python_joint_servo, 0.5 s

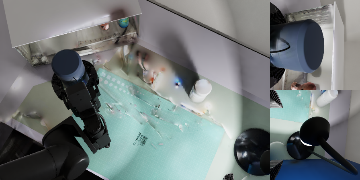R joints 37 -10 -7 -158 -15 82 -4, 260 -243 193, 54 4 -84, 11 -99 3, 105. L joints 10 17 -36 -78 29 -30 77, 324 326 82, 56 75 -35, 80 -60 -1, 77. Camera 164 22 941, 22 12 -97, 47 -88 0
right.servo_j([0.648, -0.176, -0.118, -2.755, -0.268, 1.433, -0.061])
right.gripper.move(0.105)
left.servo_j([0.170, 0.294, -0.636, -1.359, 0.509, -0.531, 1.341])
left.gripper.move(0.077)

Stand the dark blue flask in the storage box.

left.servo_j([0.174, 0.270, -0.560, -1.351, 0.502, -0.527, 1.329])
left.gripper.move(0.035)
